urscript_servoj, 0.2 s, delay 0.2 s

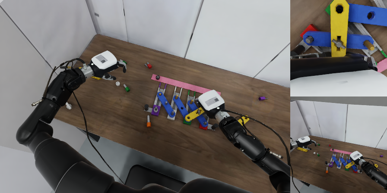R joints -35 -32 57 -17 -62 22 40, 436 -74 42, 1 0 -100, 66 75 1, 29, tips -46 133 169, -43 178 166, -39 122 101, -55 121 97, -76 122 92. L joints -14 61 -12 9 24 -25 -13, 446 354 132, 12 -34 -93, 73 -60 32, 44, tips 30 126 178, 28 186 176, 27 120 107, 46 120 106, 67 124 106. Camera 56 99 807, 42 13 -90, 31 -95 0
servoj([-0.6188, -0.5533, 0.9968, -0.2902, -1.0836, 0.3905, 0.7054]) # right
rq_move(177) # right
set_thumb([-0.046, 0.133, 0.169]) # right
set_index([-0.043, 0.178, 0.166]) # right
set_middle([-0.039, 0.122, 0.101]) # right
set_ring([-0.055, 0.121, 0.097]) # right
set_little([-0.076, 0.122, 0.092]) # right
servoj([-0.2514, 1.0674, -0.2058, 0.1647, 0.4274, -0.4448, -0.2352]) # left
rq_move(138) # left
set_thumb([0.030, 0.126, 0.178]) # left
set_index([0.028, 0.186, 0.176]) # left
set_middle([0.027, 0.120, 0.107]) # left
set_ring([0.046, 0.120, 0.106]) # left
set_little([0.067, 0.124, 0.106]) # left

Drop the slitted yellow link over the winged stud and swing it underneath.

servoj([-0.6157, -0.5549, 0.9935, -0.2911, -1.0832, 0.3881, 0.7066]) # right
rq_move(118) # right
set_thumb([-0.048, 0.128, 0.170]) # right
set_index([-0.044, 0.185, 0.167]) # right
rq_move(137) # left
